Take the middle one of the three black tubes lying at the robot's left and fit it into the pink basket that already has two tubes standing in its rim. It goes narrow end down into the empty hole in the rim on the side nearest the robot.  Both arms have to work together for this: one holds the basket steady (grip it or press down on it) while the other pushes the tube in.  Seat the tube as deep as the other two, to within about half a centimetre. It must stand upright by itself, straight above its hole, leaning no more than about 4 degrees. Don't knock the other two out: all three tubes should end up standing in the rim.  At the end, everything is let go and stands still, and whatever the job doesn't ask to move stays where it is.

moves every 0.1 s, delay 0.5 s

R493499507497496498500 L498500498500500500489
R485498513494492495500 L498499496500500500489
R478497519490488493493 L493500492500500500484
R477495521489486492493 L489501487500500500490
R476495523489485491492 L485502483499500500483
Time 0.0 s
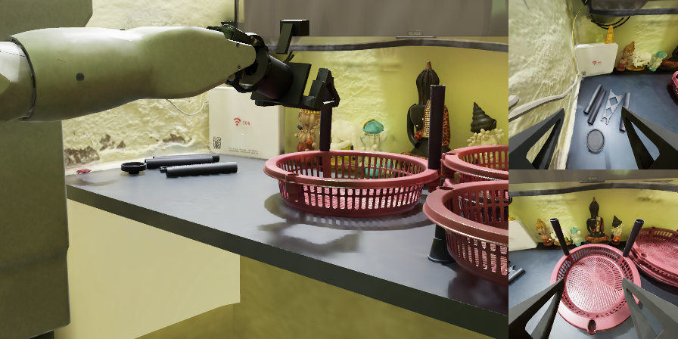C511 R524530530564536567572502430089e410518420 L435533616565539565571501429089e328517498

R478494524490486491500 L482502481499500500489
R478495524490486491494 L479502479500500500484e476482482
R478495524489486491500 L478502477500499500489e474479481
R479496525489485490494 L477503475499500500483
R480495525490485490495 L476503475499500500489
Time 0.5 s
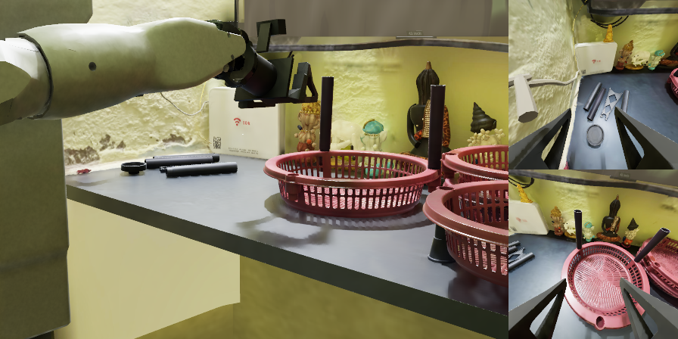C511 R515530538555541572582487445081e417517414 L432533613565540565571501429064e324514495

R481497525490486491493 L477503475499500500484
R481498525490487491500 L477503476499500500489
R481498527490486490494 L479503478499500500484
R483499527490486490500 L480502480500499500489
R485501526490486490494e539502524 L484501482500500500484
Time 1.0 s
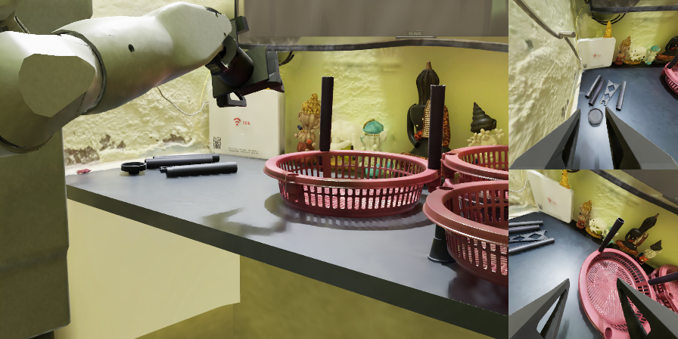C511 R501529551541549577590467473071e436518411 L422534603564539566571501430036e314505487

R486501526490486490500e535502528 L486501485499500500489
R483502528490487491494 L490500490
R481503528490486491500 L493500493
R486502528490486489494 L497499497
R485503530489485488500e532498542
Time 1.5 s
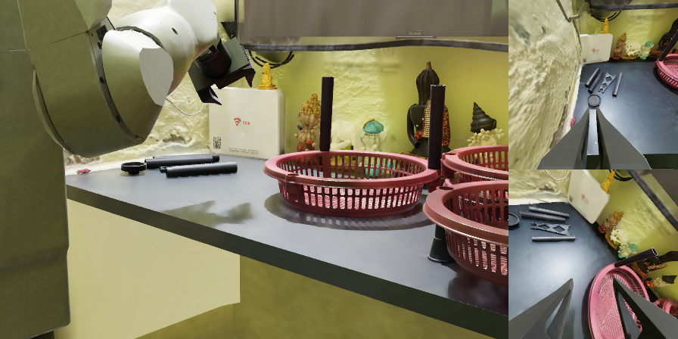C511 R488530563528558577587452505061e458519416 L412536592565539565571501429005e305494478

R484505532488484488493e527499547 L501498500
R483503535490485490495 L501498500
R479503534491485491494 L501498500
R482505532490484489500e514497548 L501498501
R484507533489484489494e506499550 L501498500
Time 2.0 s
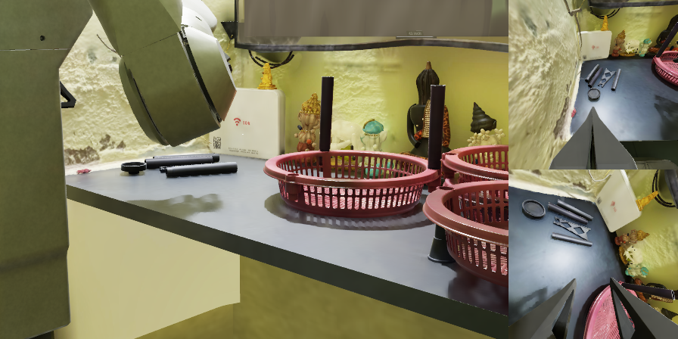C511 R477533574518568571576444534051e475518430 L408536588565540565570501429000e302488474

R480506535491485491500 L501498500
R479507531492485492493 L501498500
R484508529491486491500e499496543
R487509528491486491500e494497542
R483510529492486492500
